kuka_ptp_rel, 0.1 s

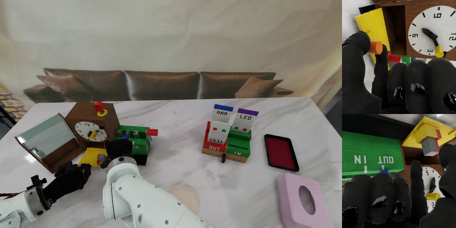R joints -63 -100 27 -57 -50 36 -10, 482 212 93, 8 74 -67, -99 10 0, 32, tips -8 -137 186, 1 -176 180, -8 -135 90, 7 -131 85, 13 -128 73. L joints 74 -32 -30 -71 116 32 34, 467 328 48, 71 26 -66, 53 -81 26, 16, tips -19 145 178, -19 166 169, -19 137 89, -7 134 77, 6 123 69. Camera 169 -13 617, 71 0 -70, -1 -100 -1

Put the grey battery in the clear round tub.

R: GRIP(34.5)
L: PTP_REL {A1 0.79, A2 0.31, A3 0.16, A4 -1.64, A5 0.91, A6 0.45, A7 -2.74}
L: GRIP(7.1)
